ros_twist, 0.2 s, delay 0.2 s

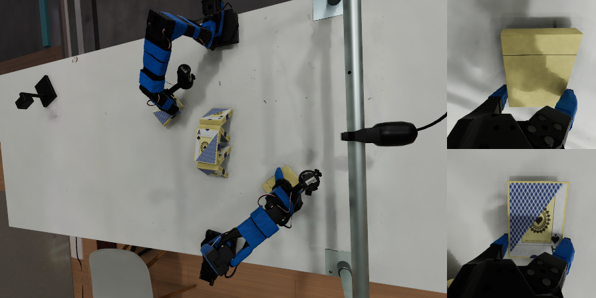R 147 -108 30, 13 19 -97, 70 -71 -4, 63. L -210 107 20, -17 -16 -97, 67 -74 0, 63. Camera -251 -32 645, 36 7 -93, -93 -1 -36

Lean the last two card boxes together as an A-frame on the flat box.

right_twist: {linear: {x: 0.009, y: 0.021, z: 0.100}, angular: {x: 0.11, y: -0.71, z: 1.30}}
right_gripper: {position: 0.022}
left_twist: {linear: {x: 0.005, y: -0.020, z: 0.110}, angular: {x: -0.33, y: 0.37, z: 0.00}}
left_gripper: {position: 0.022}
